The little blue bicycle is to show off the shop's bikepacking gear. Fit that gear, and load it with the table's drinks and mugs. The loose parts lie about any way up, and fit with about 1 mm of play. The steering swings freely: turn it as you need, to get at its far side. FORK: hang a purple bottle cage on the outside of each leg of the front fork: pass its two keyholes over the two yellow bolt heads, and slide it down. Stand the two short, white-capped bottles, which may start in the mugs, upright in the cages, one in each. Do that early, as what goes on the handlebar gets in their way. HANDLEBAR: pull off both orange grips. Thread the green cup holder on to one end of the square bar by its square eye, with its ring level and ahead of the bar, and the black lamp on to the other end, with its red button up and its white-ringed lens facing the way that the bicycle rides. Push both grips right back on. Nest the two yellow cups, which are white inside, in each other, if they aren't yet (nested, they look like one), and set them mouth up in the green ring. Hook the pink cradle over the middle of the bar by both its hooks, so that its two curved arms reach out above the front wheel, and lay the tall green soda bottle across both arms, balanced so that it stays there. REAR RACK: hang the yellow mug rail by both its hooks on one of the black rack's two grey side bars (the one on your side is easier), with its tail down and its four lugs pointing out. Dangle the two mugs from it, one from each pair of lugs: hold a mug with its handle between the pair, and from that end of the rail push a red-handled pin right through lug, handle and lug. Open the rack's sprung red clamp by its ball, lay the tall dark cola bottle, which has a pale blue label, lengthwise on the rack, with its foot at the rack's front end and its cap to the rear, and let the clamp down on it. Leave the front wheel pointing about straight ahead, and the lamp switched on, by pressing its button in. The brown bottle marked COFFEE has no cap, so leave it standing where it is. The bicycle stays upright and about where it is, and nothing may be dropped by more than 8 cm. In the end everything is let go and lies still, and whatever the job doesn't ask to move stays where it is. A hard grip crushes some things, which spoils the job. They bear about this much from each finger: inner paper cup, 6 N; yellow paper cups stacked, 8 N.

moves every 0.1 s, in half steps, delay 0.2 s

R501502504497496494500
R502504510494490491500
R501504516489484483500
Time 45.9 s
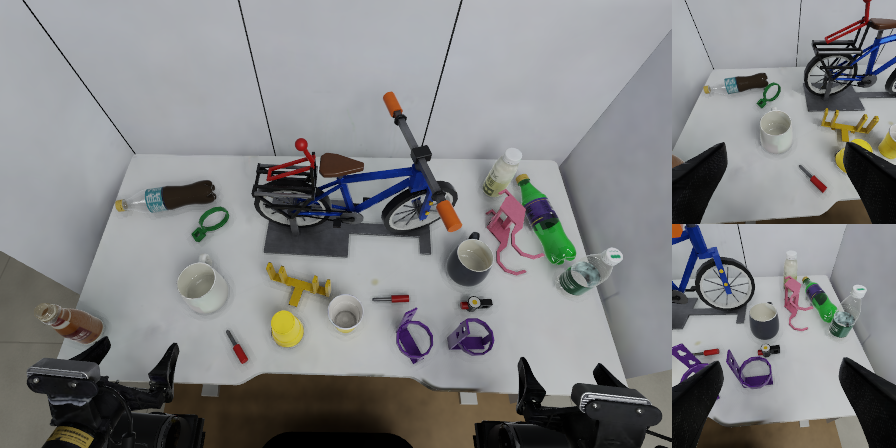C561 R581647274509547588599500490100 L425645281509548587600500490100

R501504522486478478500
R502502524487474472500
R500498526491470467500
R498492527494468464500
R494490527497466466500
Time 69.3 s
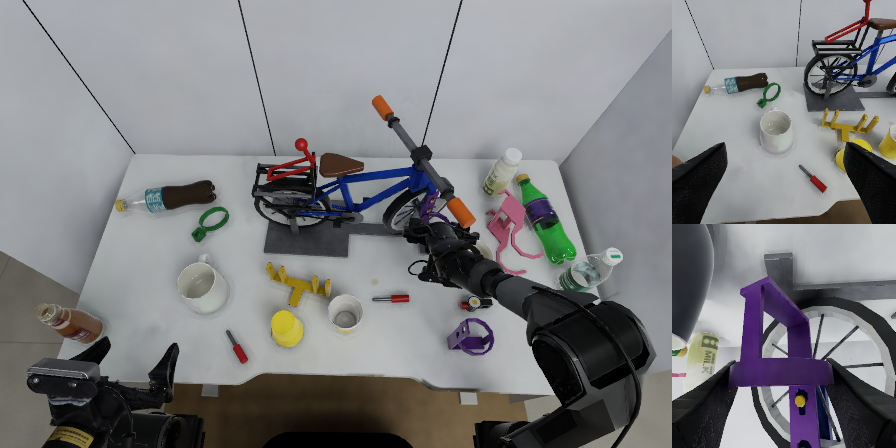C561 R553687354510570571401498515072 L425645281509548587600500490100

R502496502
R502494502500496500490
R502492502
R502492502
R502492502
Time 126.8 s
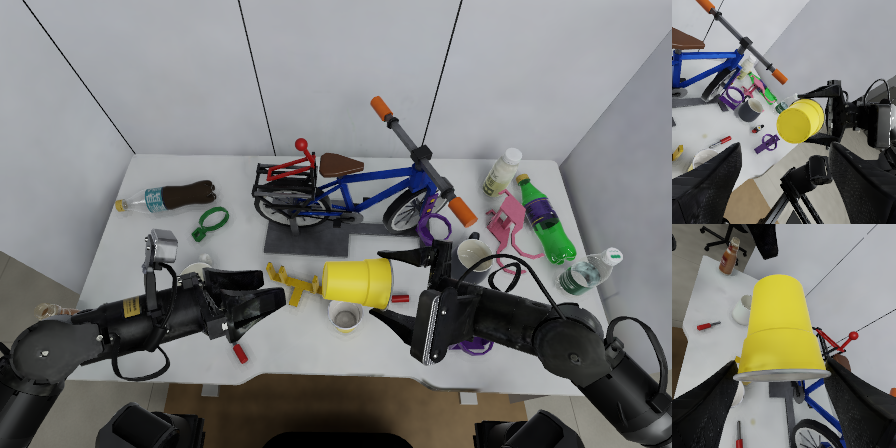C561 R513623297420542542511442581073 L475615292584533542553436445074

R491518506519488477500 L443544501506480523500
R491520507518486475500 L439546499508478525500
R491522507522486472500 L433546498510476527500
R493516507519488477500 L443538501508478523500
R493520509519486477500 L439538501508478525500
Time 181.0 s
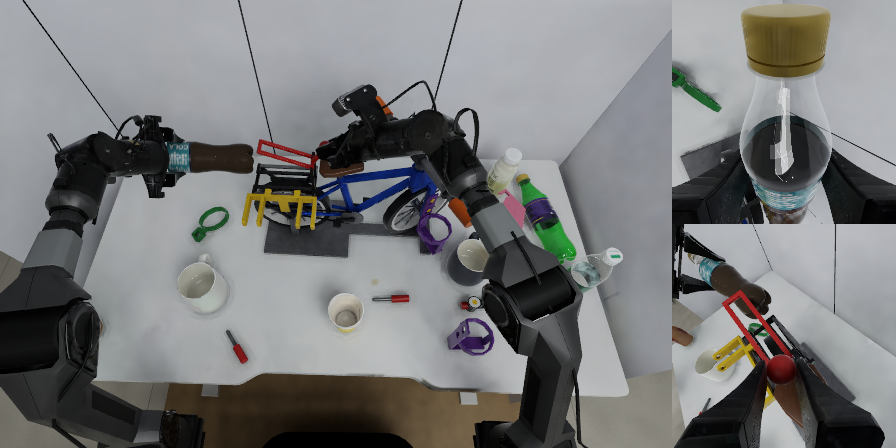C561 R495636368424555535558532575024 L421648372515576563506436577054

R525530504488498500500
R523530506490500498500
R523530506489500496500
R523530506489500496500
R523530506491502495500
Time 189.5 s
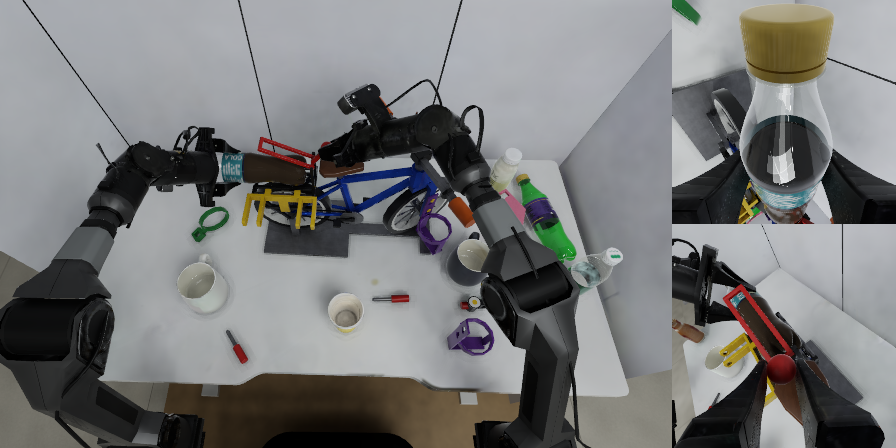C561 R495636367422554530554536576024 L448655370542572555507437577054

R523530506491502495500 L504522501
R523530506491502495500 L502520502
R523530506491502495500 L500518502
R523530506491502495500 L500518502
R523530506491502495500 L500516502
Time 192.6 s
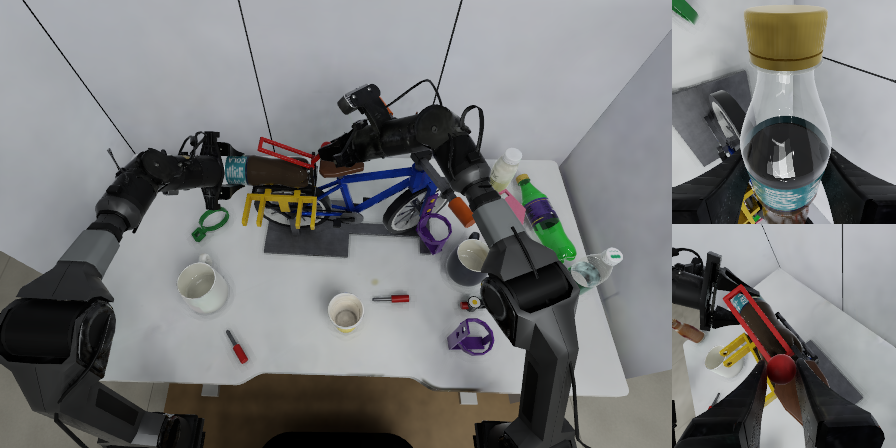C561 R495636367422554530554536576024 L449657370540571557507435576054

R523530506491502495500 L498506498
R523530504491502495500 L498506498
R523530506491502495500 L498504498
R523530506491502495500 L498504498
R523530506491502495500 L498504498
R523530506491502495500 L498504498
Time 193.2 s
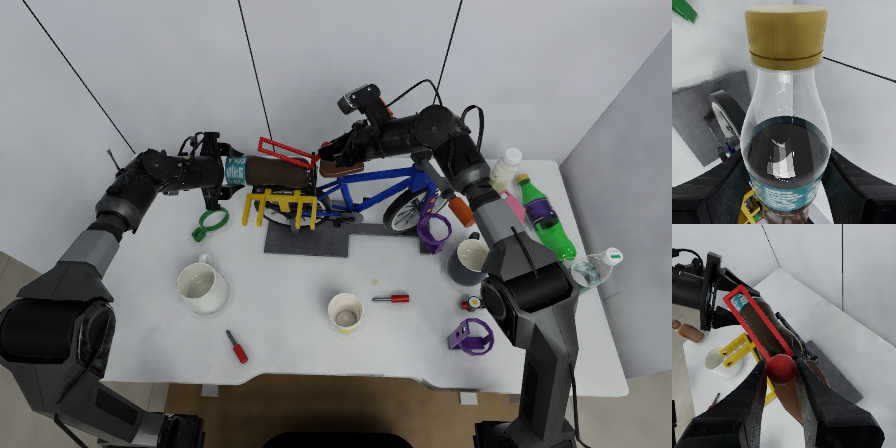C561 R495636367422554530554536576024 L449657370540571557507435576054

R523530506491502495500 L498504498
R523530506491502495500
R521524507495506493500
R517520507500510490500
R513516508506512485500
R511512506511514482500
R509510507513514482500
R509508507515514481500
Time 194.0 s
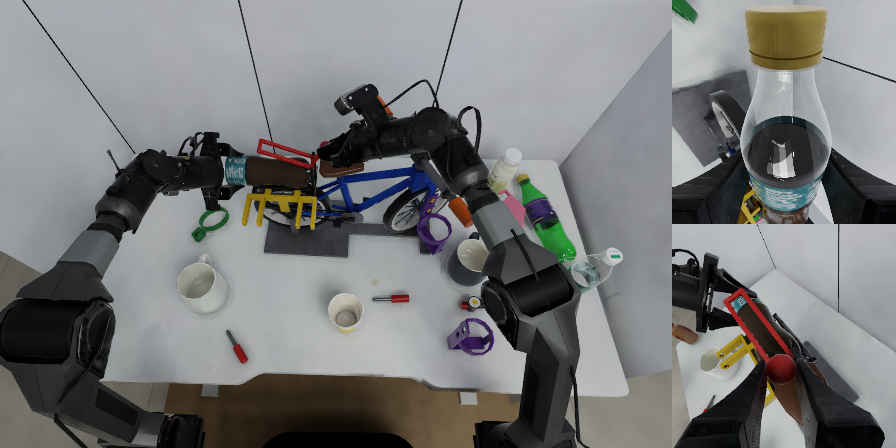C561 R494636367425556536559531575024 L449657370540571557507435576054

R507506507517512479500
R505504507517510479500
R505502507519508479500
R503502508519506479500
R503500508519504481500
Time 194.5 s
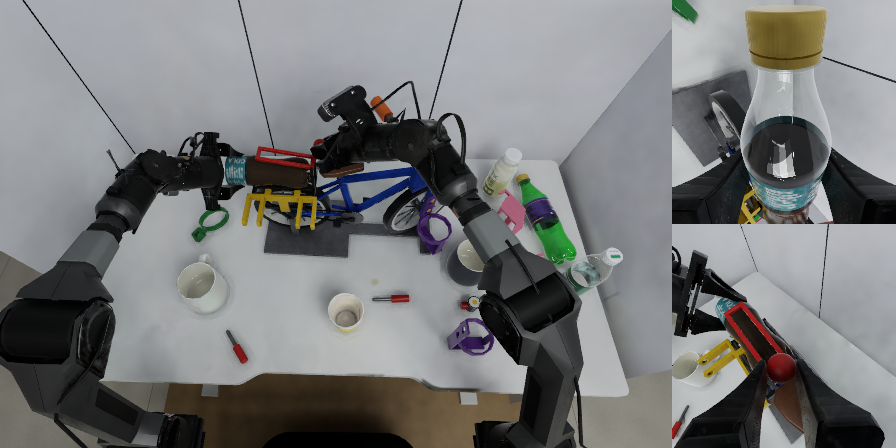C561 R492634368434558547566514574024 L449657370540571557506435576054

R501500508519504481500
R505500507516504485500
R503500508516502485500
R501498508518500483500
R503498506514500488500
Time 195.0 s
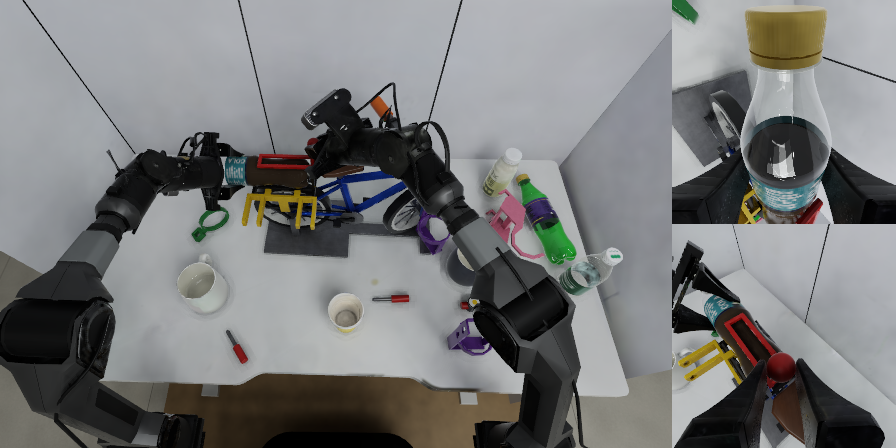C561 R490634368441559555567499574024 L449657370540571557506435576054

R507498509511502490500
R507500509507502495500
R507500509505500495500
R509500509506500497500
R509500509506500497500
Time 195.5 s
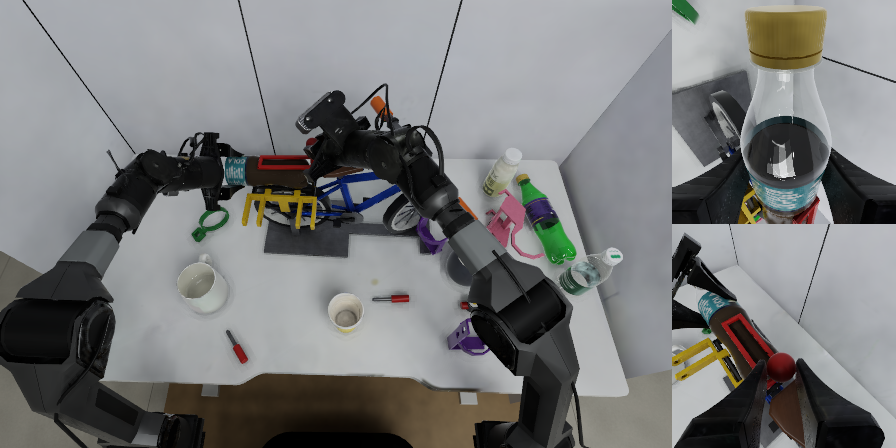C561 R489634368443559557567493574024 L449657370540571557506435576054

R505500505
R505500505
R505500505
R505500505
R505500505
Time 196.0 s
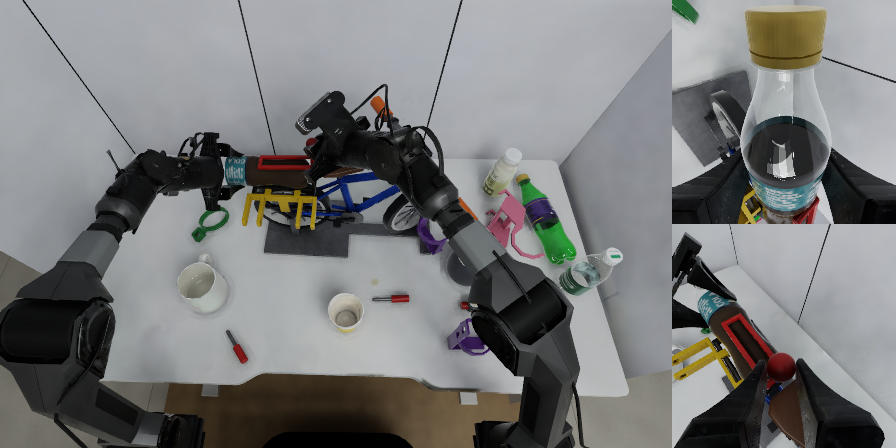C561 R489634368443559557567492574024 L449657370540571557506435576054

R505500503
R505500503
R505500503
R503500504
R503500504
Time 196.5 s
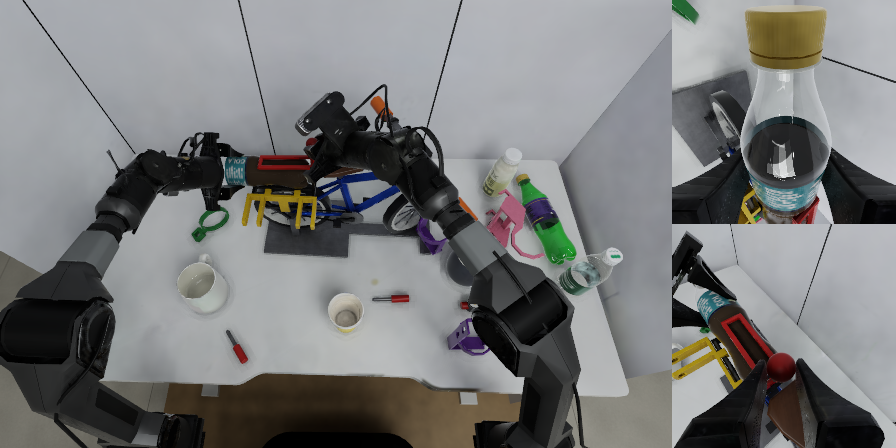C561 R489634368443559558566491574024 L449657370540571557506435576054

R503500504
R503500504
R503500504
R503500504
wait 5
R502498502500502500518 L500498500500500502532
R502498502500502500518 L500500500500500502532
R498502498498500500510 L502496502502500500521
R491504493 L509482505503500495500
R491504493 L511476504505500495500
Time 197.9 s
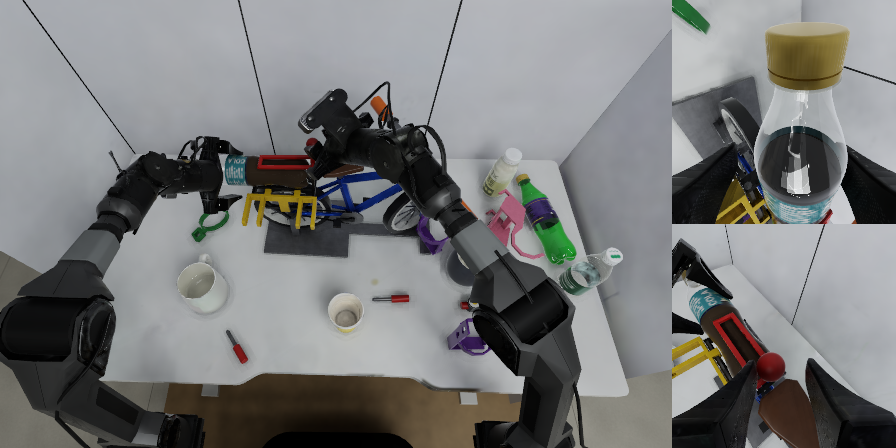C561 R491633369445559559567488574041 L448661369538574555509437577084

R491504493 L509478505505500495500
R491506493 L509480505505500495500
R499498482 L499470492
R506492471 L489462483
R511488466496496501500 L486462478
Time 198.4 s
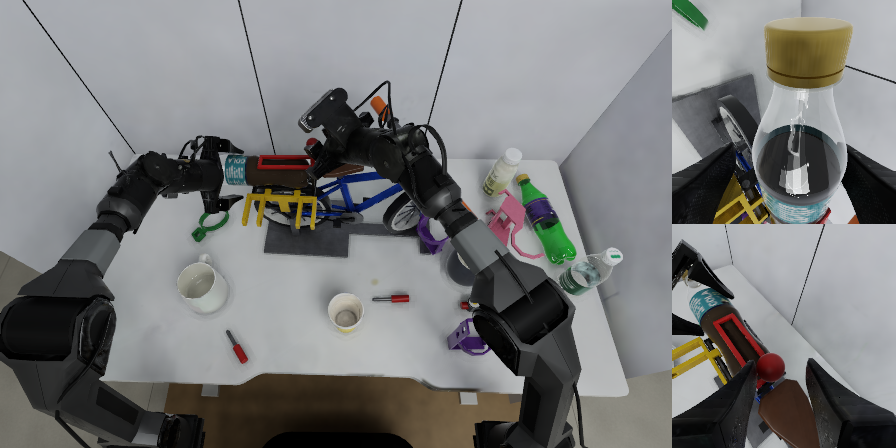C561 R491633369445558559567488574041 L448659369540573556508437577085

R520478458 L477460469
R529472453 L471458460
R520484462 L477472469
R508498474 L487490482
R499512484495496497500 L493504491
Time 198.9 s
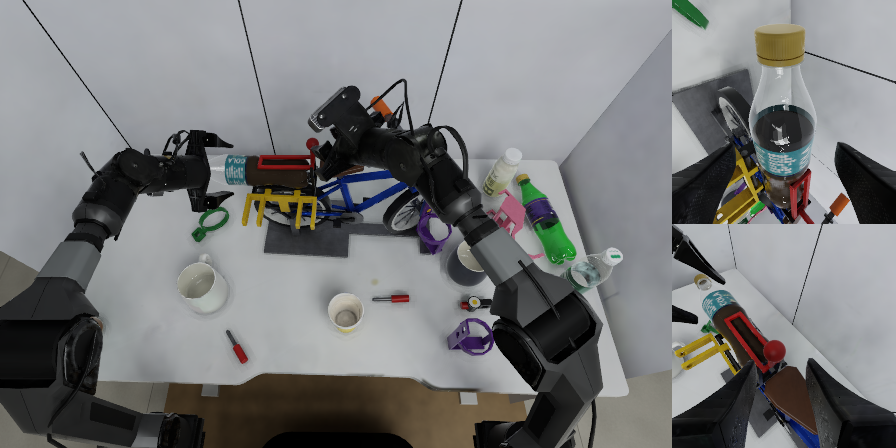C561 R496625363444557560567490573041 L445648364541570558507434575085

R498518486495496497500 L495508495
R498516486495496497500 L493506495
R496514488495496497500 L493506495
R496510490 L495506495
R497506492 L497504496
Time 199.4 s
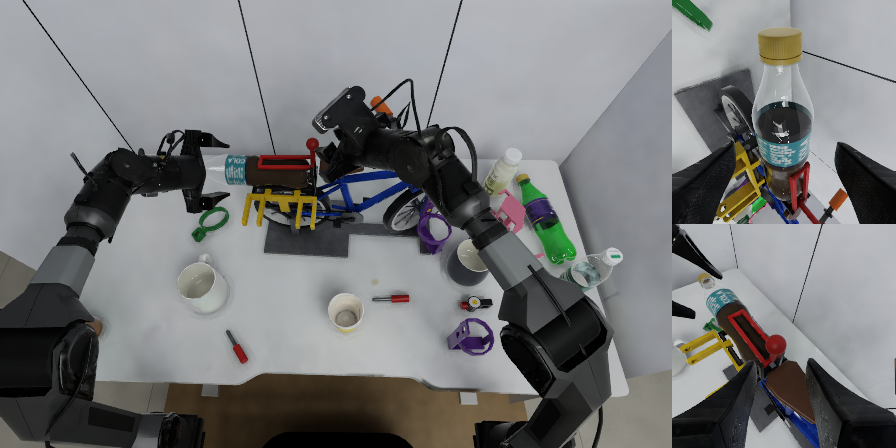C561 R496626362444558559567490574041 L444649363541571557508435575085

R497504494
hold
hold
hold
R521498507502500498500 L503496495503504504500
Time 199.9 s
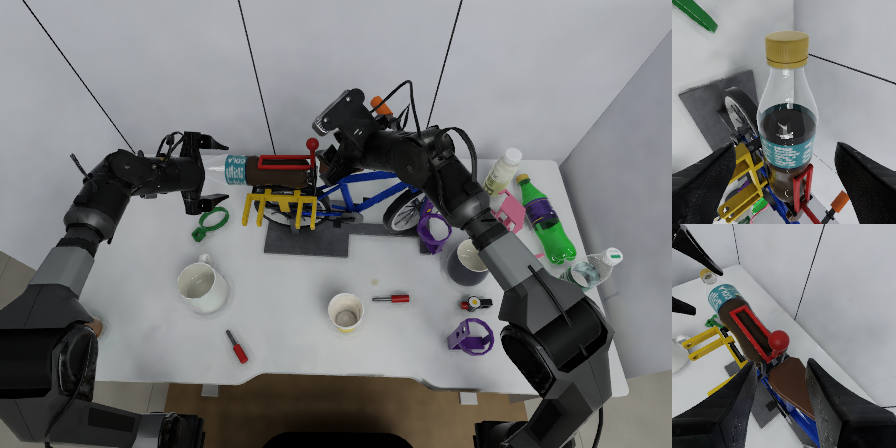C561 R496627361444559558566490574041 L444649363541572557508435576085

R543498514505500493500 L506492489507510509500
R567498516506500489500 L511490482510518515500
R583498515506500485500 L513490480513522518500
R573500511504498487500 L515492481511522517500
R573498503502498486481 L517496479511522519500
R576498496502496486481 L518498475509524519500
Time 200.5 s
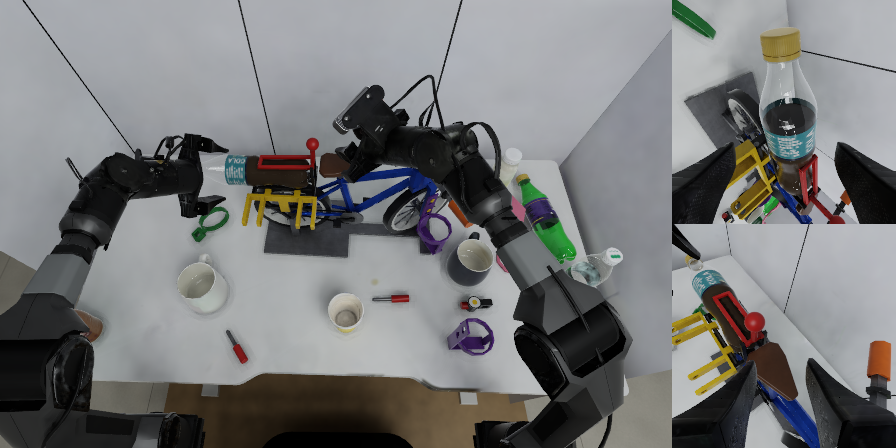C561 R508626363447561559564483575041 L444647360540571558519432571085

R586498493501496484491 L518500473509526521500
R589494486503494483500 L518502471509528521500
R588494480502494486500 L517506469509528521500
R585492476502494486500 L519508469507530521500
R556496485501496492500 L515506479506522515500
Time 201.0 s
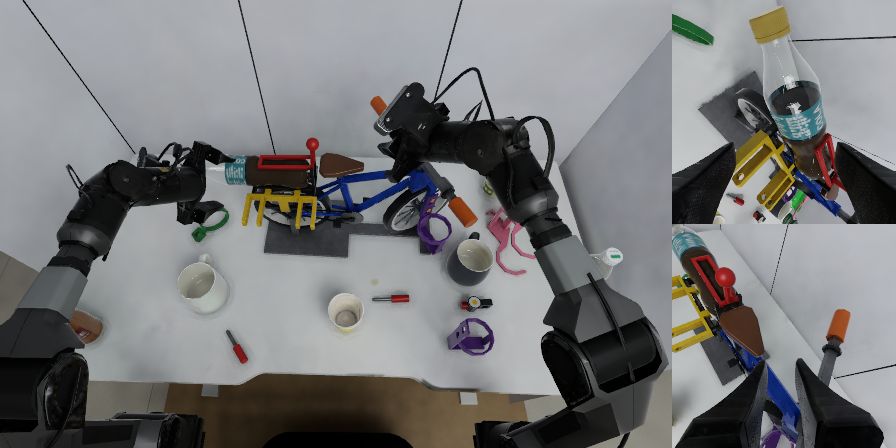C561 R525625361452565559559475576023 L446647355539573556538432562085

R556498481501496492500 L515508477504522515500
R563500476501496492500 L514512473505524517500
R579500471500496490500 L515514469505528519500
R555498479501498494500 L513510478504520514500
R555506479497500496500 L515510477504520514460
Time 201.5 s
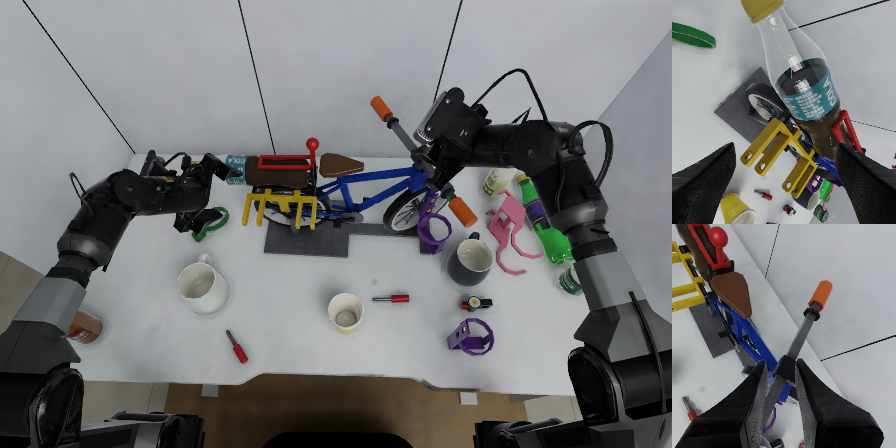C561 R539624356455568558555470578023 L448649349539576552555435553085

R561516476 L514514473504524515460
R575522472493502497500 L515516469505528519460
R551516480 L513512478502522514479
R548526480492504499500 L512512476502522514492
R553540479488508502500 L514514472502524516500
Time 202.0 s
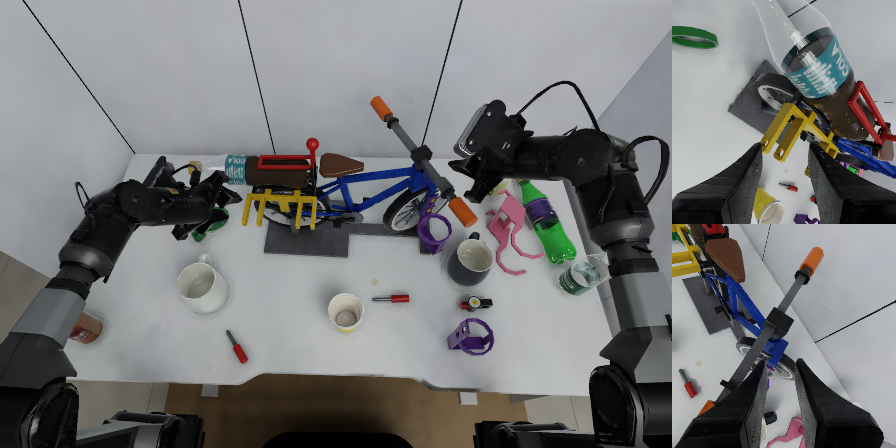C561 R552625351457570557555470578023 L450651344538579548568441543031

R565552476486510502500 L515518467503530518500
R546538483490506504500 L513514478504522512500
R538542484488506504500 L513514478504522512500
R538552482485508506500 L514516473504526514500
R545566477481510507500 L513518470505530517500
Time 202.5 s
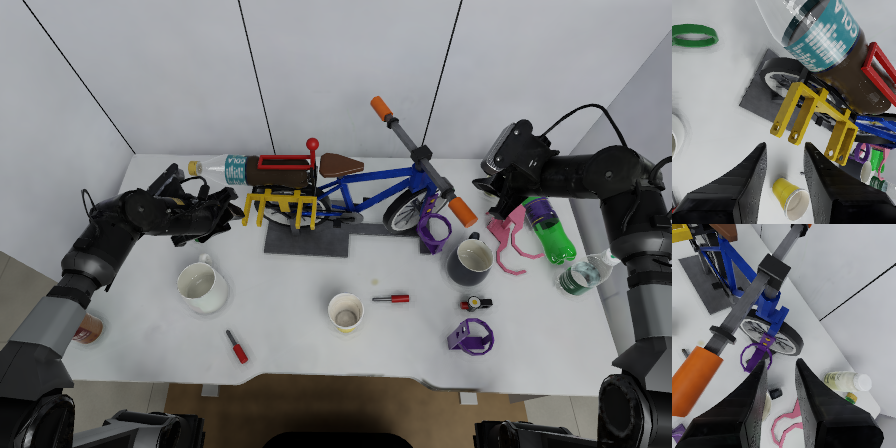C561 R562633347459573554559476577023 L451654339538582544578446533031

R545574475479510507500 L513520468503532518500
R538576474477508508500 L513520466503532518500
R534574474477508508500 L513520468503532518500
R528578471477506508500 L513518468505532517500
R524586470475504508500 L513518468504532515500
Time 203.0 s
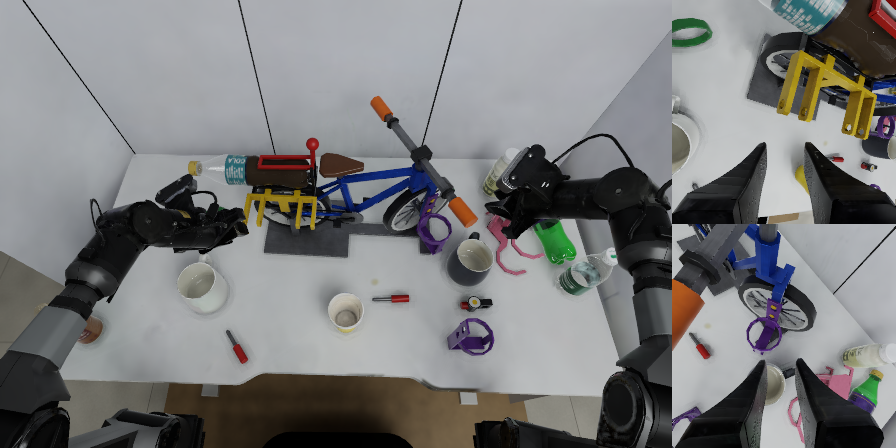C561 R571647342459578547565489575023 L452658333536585538588455515031

R519590469473504508500 L511518468504532515500
R515590467475504510500 L511520470502534516500
R511590466475502510500 L511520470503534518500
R507586469477502510500 L511518470502532516500
R501584469479500507500 L511518468504534515500
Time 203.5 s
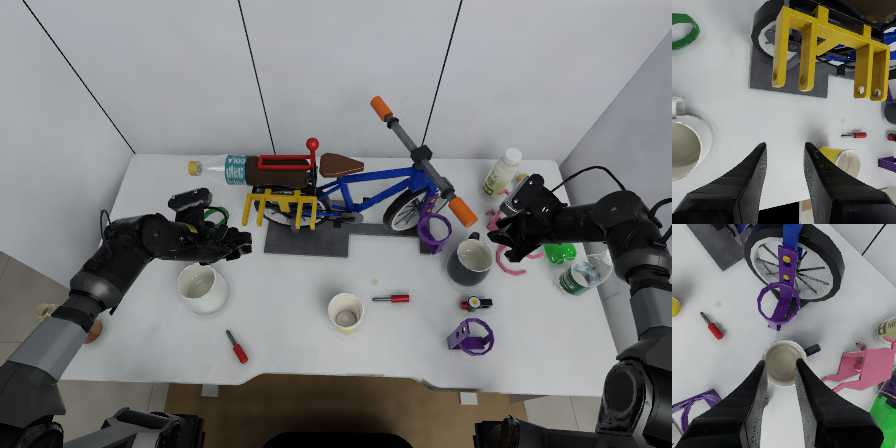C561 R574663334456583535567505574023 L454661327534588533594465495031

R495586468481498507500 L511520468504538515500
R494574475485498506500 L510516474504532514500
R488568490489498506500 L510518472504536515500
R482566501492500503500 L509520468505540517500
R485550504 L509522464507546519500
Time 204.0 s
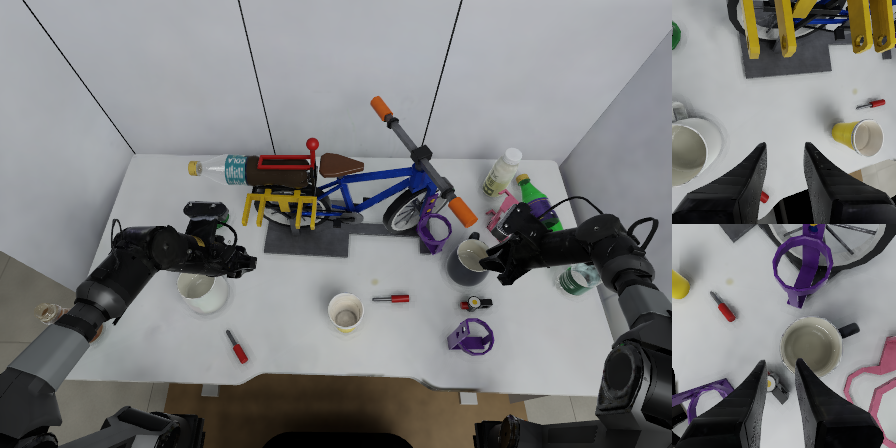C561 R573677329452584525565515574023 L455665321532591528593475474031

R490532504 L509522464507548521500
R494516503 L509520466507548519500
R496512501 L509520468507548519500
R496512499 L509520470507548519500
R498512498 L508520470507548519500
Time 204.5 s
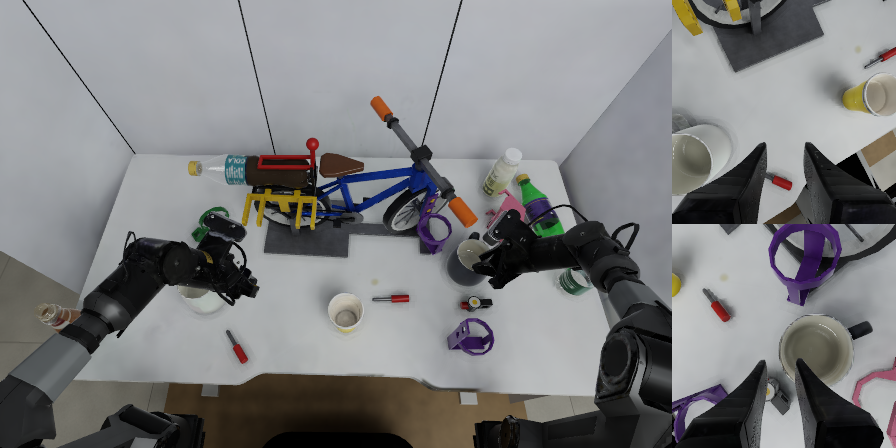C561 R572682329452584525566516574023 L456669315527593523583489445031

R498510498 L506520473507548519500
R498506500 L506518473507548519500
L506518475507550517500
L506518475507550517500
L506518475507550517500
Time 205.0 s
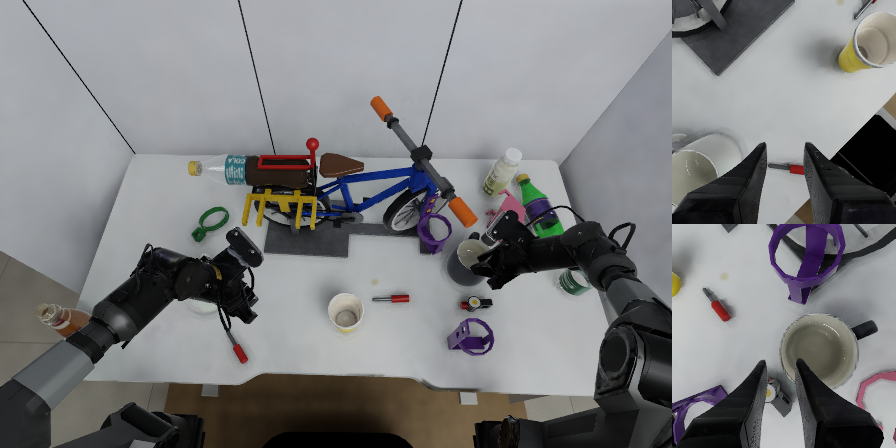C561 R572683329452584523566518573023 L457672310523595520564501424031

L506518475507548517500
L504518477507548517500
L505518479507548517500
L503518479507548517500
L503518479506550515500
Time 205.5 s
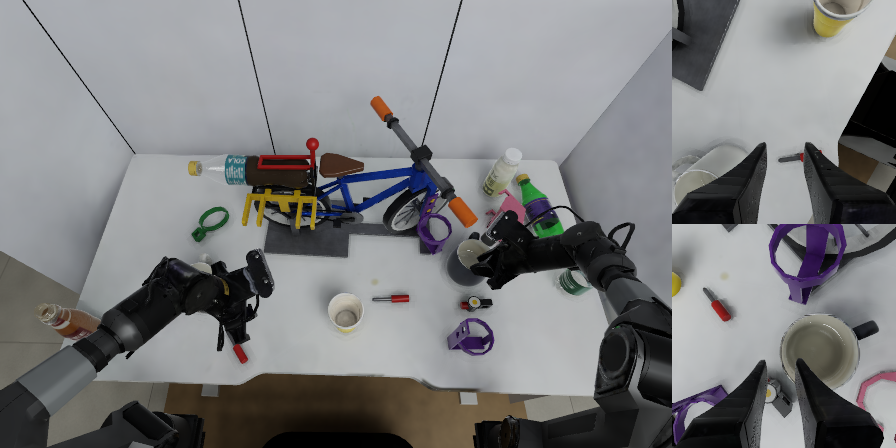C561 R572683329451584523566518573023 L458676304517597517532511406031

L503520481506550515500
L505520481508550515500
L503518481508548515500
L503518483508548515500
L503518483506550515500
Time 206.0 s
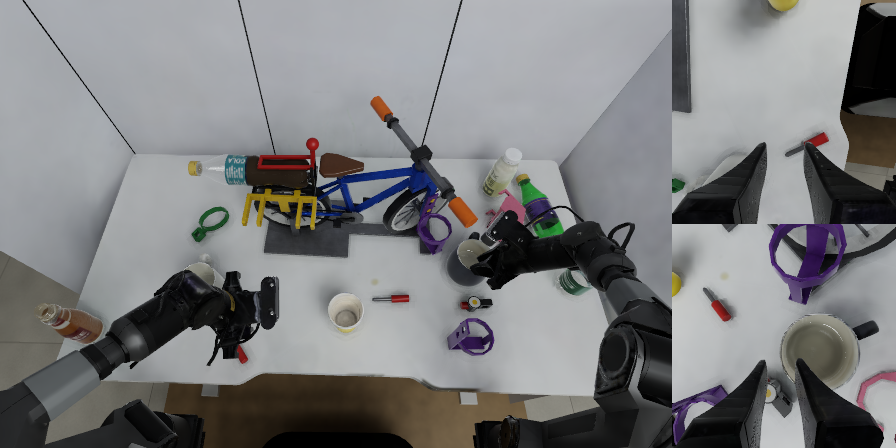C561 R572683329451584523566518573023 L457680299510598515499515401031

L501520484506550515500
L501522482504550514500
L499524482504550514500
L497524480502550516500
L495524481502550516500
